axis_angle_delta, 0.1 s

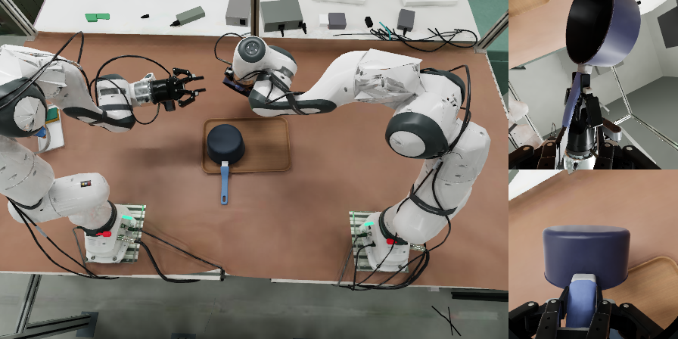R 474 33 270, 40 11 -91, -34 -90 -26, 36. L 437 173 321, 17 -98 8, 89 19 41, 40. Camera -224 -22 1153, 38 0 -93, 2 -100 1

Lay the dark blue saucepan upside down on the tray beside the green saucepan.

right position: -3.9 -3.5 -1.6; rotation: -0.47 -0.25 0.84 10.5; gripper: 0.0
left position: -0.2 0.1 0.1; rotation: 0.47 -0.88 0.00 0.2
